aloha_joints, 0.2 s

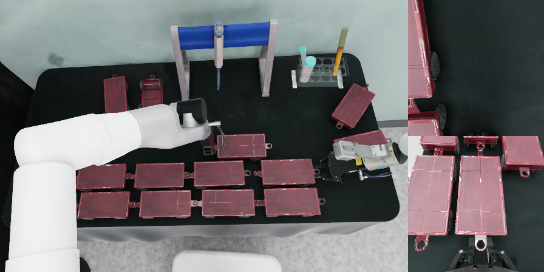R joints 61 60 -92 -64 40 -21 64, 400 -267 36, -4 70 -71, 100 6 1, 18. L joints -94 14 128 -69 118 -32 36, 469 52 34, 2 -17 -98, 100 5 1, 17. Camera 142 2 886, 39 8 -92, 5 -100 -7
[-1.647, 0.241, 2.242, -1.203, 2.063, -0.560, 0.630, 0.24, 1.058, 1.052, -1.599, -1.118, 0.691, -0.368, 1.115, 0.26]

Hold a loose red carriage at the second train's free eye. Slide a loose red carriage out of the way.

[-1.646, 0.241, 2.241, -1.202, 2.063, -0.560, 0.632, 0.00, 1.061, 1.052, -1.602, -1.118, 0.691, -0.369, 1.114, 0.00]
